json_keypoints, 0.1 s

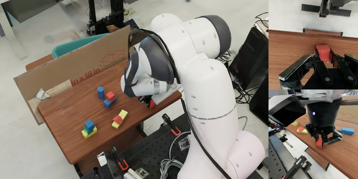R 464 -110 27, -2 -1 -100, -15 99 -1, 29. Camera -125 345 1146, 50 -31 -81, -53 -85 0
{"arm": {"points": [466.9, -108.7, 146.7, 468.1, -134.3, 26.9, 460.6, -86.0, 26.5]}}

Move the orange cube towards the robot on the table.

{"arm": {"points": [466.4, -107.4, 143.9, 468.1, -118.0, 23.9, 465.2, -98.2, 23.8]}}
